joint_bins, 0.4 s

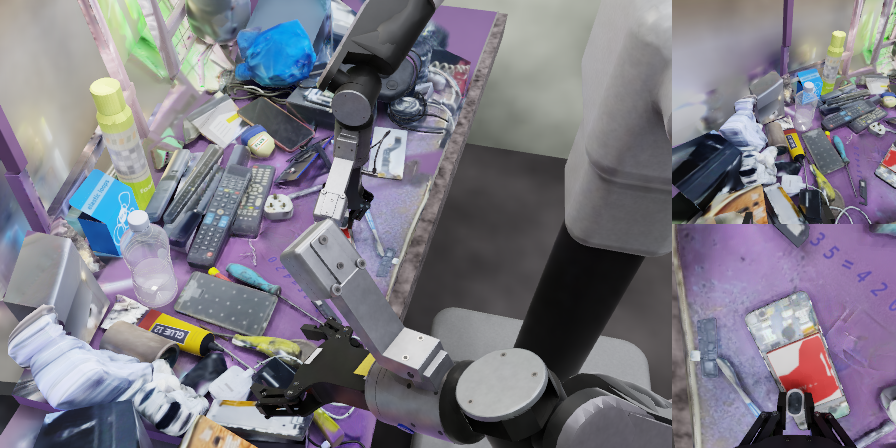R joints 88 11 -120 -81 63 53 23, 406 4 37, 6 3 -100, 100 -6 5, 17. L joints 28 41 -57 -120 -17 56 -68, 357 428 289, 74 -31 -59, -38 -92 1, 70. Camera 233 707 818, 17 -65 -74, -97 -25 -1

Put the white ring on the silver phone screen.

153 202 94 72 75 87 156 7 128 128 128 128 128 128 128 255
